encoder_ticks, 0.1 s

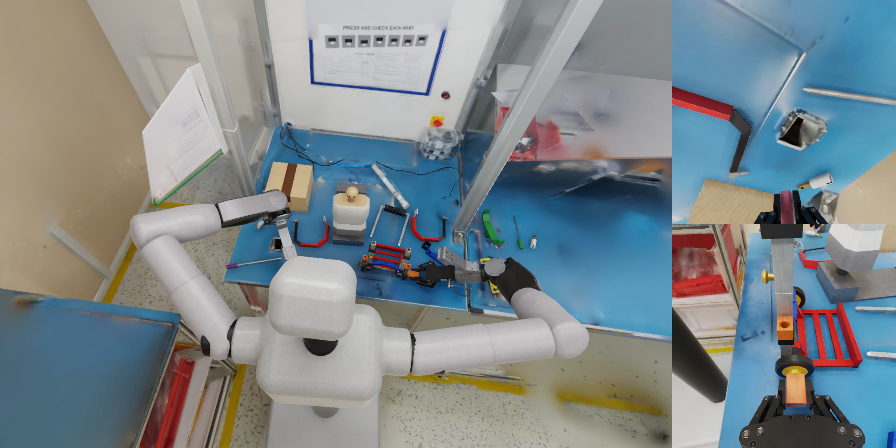R joints -42 103 -1 -92 66 -31 57, 324 -274 29, 12 85 -52, 99 -15 -2, 22. L joints -114 43 125 -105 13 0 -67, 476 211 60, 37 18 -91, -43 90 0, 14. Camera -199 -34 1173, 52 3 -85, 7 -100 1
1573,3218,2037,1004,2804,1697,2697,22,756,2533,3471,855,2195,2045,1288,14

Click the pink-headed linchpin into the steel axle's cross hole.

1573,3218,2037,1004,2804,1697,2697,0,729,2522,3476,910,2037,1997,1298,0
